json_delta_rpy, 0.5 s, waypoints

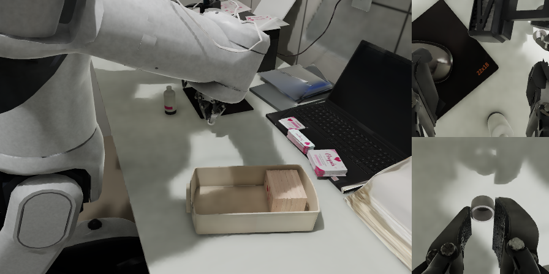R 359 85 57, 3 5 -100, 61 -79 -2, 18. L 387 208 185, 49 -49 -73, -67 -74 5, 76. Camera 58 -647 551, 30 76 -58, 93 -36 0

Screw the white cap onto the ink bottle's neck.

{"right": {"position": {"x": -1.3, "y": -23.3, "z": 79.5}, "rotation": {"roll": 27.6, "pitch": -17.5, "yaw": 10.6}, "grip": 0.00}, "left": {"position": {"x": -17.8, "y": -44.0, "z": -10.1}, "rotation": {"roll": -17.9, "pitch": -12.4, "yaw": -18.1}, "grip": 0.52}}
